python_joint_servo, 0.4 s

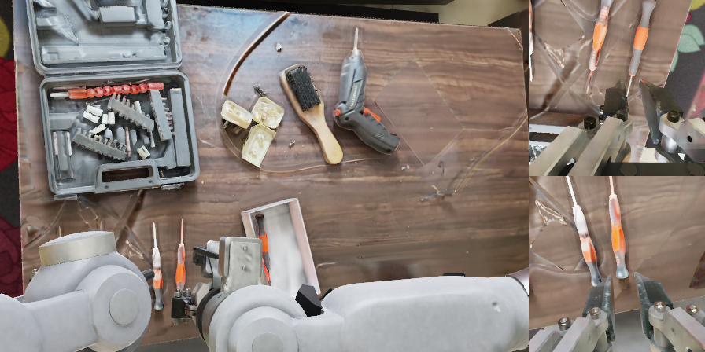R joints -21 68 -69 102 127 5 77, 190 14 66, 0 0 -100, -5 -100 0, 20. L joints 5 -42 82 -113 45 0 59, 236 170 92, 1 0 -100, -19 98 -1, 15. Camera 306 200 867, 6 -35 -93, -2 -94 35
right.servo_j([-0.366, 1.193, -1.209, 1.780, 2.219, 0.096, 1.348])
right.gripper.move(0.020)
left.servo_j([0.082, -0.728, 1.430, -1.978, 0.781, -0.003, 1.037])
left.gripper.move(0.015)

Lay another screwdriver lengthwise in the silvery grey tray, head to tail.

right.servo_j([-0.378, 1.202, -1.230, 1.736, 2.205, 0.088, 1.307])
right.gripper.move(0.021)
